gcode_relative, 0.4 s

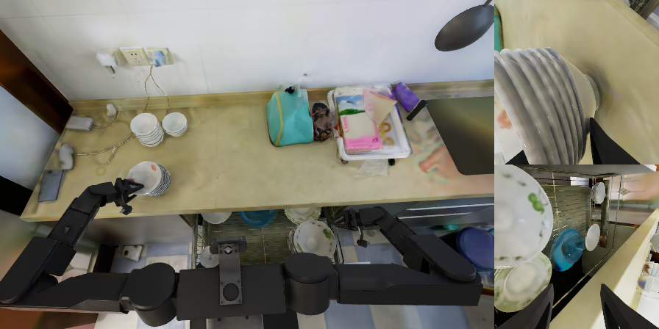R 215 -413 2, 4 78 -62, 4 62 78, 45. L 396 379 77, 38 -65 -66, -40 52 -75, 29. Camera -11 -49 1021, 46 -2 -89, -7 -100 -1

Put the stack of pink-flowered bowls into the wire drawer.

T1 G91 G1 X0.0 Y0.0 Z0.0 A0.0 B0.0 C0.0 S45.8
T2 G91 G1 X0.5 Y0.2 Z1.1 A0.4 B-0.2 C-0.3 S0.0
